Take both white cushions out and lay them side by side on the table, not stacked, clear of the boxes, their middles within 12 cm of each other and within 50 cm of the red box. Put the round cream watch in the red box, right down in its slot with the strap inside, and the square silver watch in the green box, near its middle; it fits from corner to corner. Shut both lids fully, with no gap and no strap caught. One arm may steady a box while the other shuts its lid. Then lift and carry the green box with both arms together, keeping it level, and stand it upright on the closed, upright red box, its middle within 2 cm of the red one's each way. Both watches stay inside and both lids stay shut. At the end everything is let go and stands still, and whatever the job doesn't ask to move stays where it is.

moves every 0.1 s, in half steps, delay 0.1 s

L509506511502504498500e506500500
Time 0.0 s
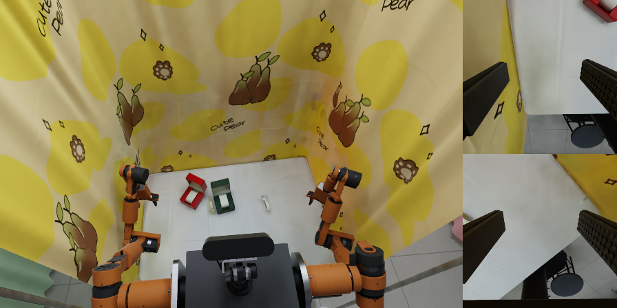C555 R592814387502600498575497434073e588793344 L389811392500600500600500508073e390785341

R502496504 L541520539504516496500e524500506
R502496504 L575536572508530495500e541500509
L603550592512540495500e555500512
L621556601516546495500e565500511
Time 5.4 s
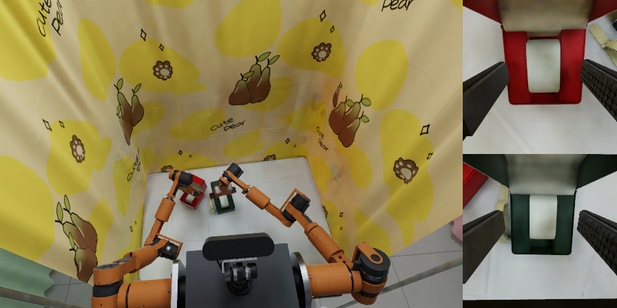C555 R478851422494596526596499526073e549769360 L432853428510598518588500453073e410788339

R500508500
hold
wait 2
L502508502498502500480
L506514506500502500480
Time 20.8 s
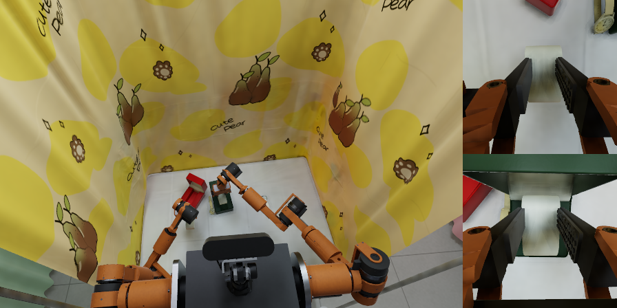C555 R475843423493596528597500526035e544770356 L435842388498598520600500508026e406803315

hold
hold
R502478474
R506458448
R510452441
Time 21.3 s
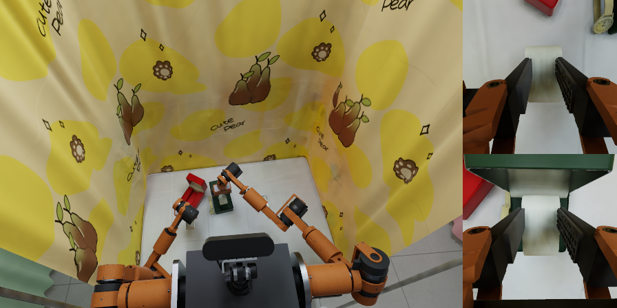C555 R475838419492596528597500525035e545772355 L435842388498598521600500508026e406803315

R511454439
R508452440
R508452440
R505472466
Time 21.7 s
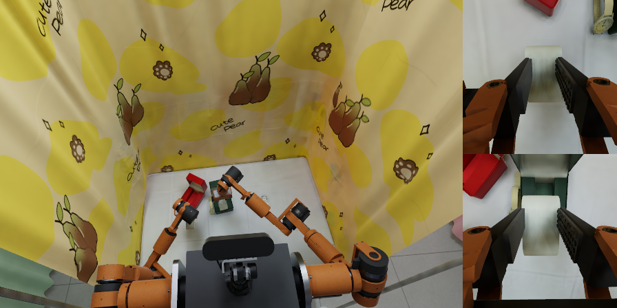C555 R477827406493596528597500526035e548776353 L435842388498598521600500508026e406803315

R501496492
hold
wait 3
R503518492500504500490e503510492
R508560469500512500490e512532473
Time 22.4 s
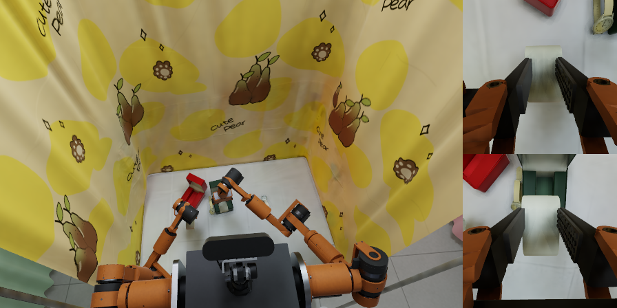C555 R477828404493596528597500524035e549779350 L435842388498598521600500508026e406803315

R513602439500520500490e520554449
R512620417500520500490e523562436
R510610415500516500490e521556437
R506570440500510500490e513534457
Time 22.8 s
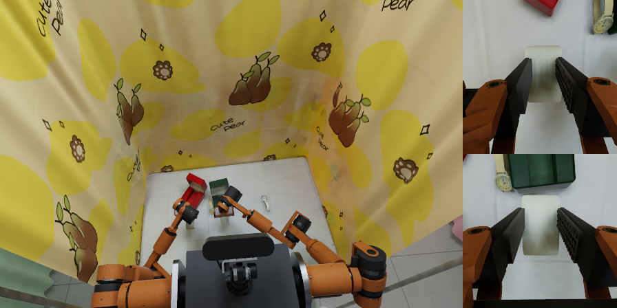C555 R480850389497596529600500510035e552787342 L435842388498598521600500508026e406803315

R502530472e503514482
R500506496
hold
hold
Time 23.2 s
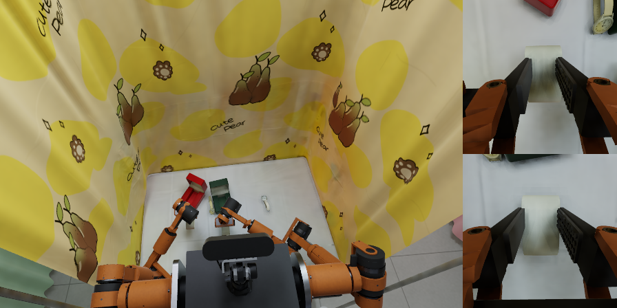C555 R480855385498596528600500508035e553791337 L435842388498598521600500508026e406803315

hold
R500510500
R500522498
R500518498
R500510500
R500504500500500500522
